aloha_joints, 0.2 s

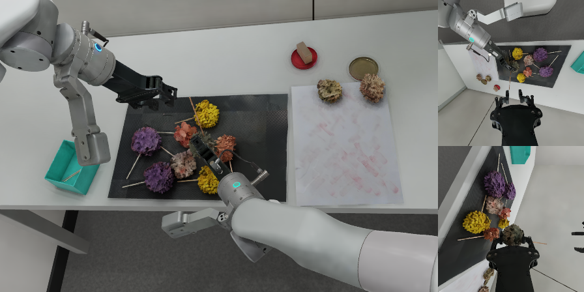R joints 80 43 -112 -108 -11 31 0, 508 7 117, 72 55 -42, 23 39 89, 46. L joints -116 21 114 -68 -13 -47 -57, 526 55 269, 16 -32 -93, -1 94 -33, 27. Camera 155 -205 853, 43 22 -88, 10 -98 -19
[-2.033, 0.369, 1.987, -1.185, -0.219, -0.825, -1.000, 0.39, 1.388, 0.746, -1.958, -1.881, -0.194, 0.539, 0.008, 0.66]

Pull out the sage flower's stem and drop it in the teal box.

[-2.004, 0.357, 1.990, -1.185, -0.186, -0.803, -0.972, 0.39, 1.429, 0.759, -2.046, -1.916, -0.341, 0.547, -0.016, 0.01]
